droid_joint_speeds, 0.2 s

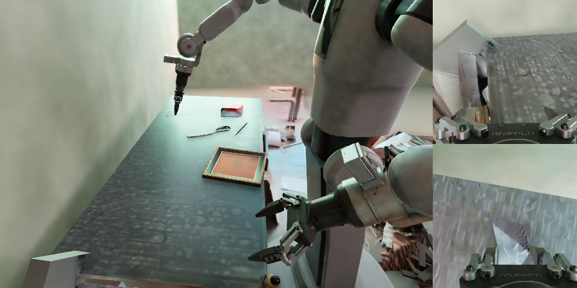R joints 40 31 -113 78 115 -41 3, 532 -469 44, 25 4 -97, 5 -100 -2, 48. L joints 129 -72 -73 -137 -27 31 30, 295 334 130, 78 -22 -59, -26 -96 1, 102. Camera 367 689 531, -2 -87 -50, -100 2 0

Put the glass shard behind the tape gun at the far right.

[-0.26, 0.20, -0.39, -0.79, -0.64, 0.52, -1.22, 0.60, 0.00, 0.00, 0.00, 0.00, 0.00, 0.00, 0.00, 0.00]
